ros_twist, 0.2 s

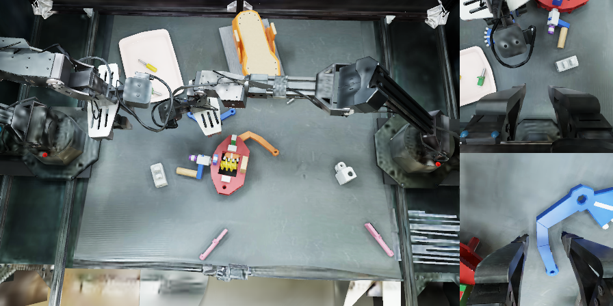R 76 76 19, 1 0 -100, 95 30 1, 36. L 3 241 199, 0 -32 -95, -100 0 0, 27. Camera -284 22 937, 28 0 -96, 2 -100 1

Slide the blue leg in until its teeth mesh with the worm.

right_twist: {linear: {x: 0.001, y: 0.000, z: -0.013}, angular: {x: 0.00, y: 0.00, z: 0.00}}
right_gripper: {position: 0.037}
left_twist: {linear: {x: 0.000, y: 0.000, z: 0.000}, angular: {x: 0.00, y: 0.00, z: 0.00}}
left_gripper: {position: 0.027}
